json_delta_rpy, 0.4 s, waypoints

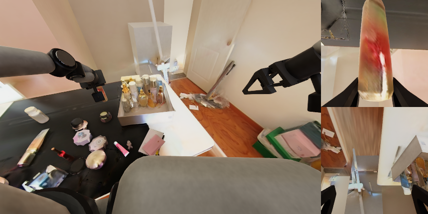R 350 -250 313, 42 19 -89, -41 91 0, 89. L 528 408 197, 59 33 -74, -49 87 -1, 36. Base. Camera 62 60 508, 70 1 -71, 2 -100 1

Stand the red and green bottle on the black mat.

{"left": {"position": {"x": 17.8, "y": 21.5, "z": -38.3}, "rotation": {"roll": 0.0, "pitch": 0.1, "yaw": 0.1}, "grip": 0.34}}
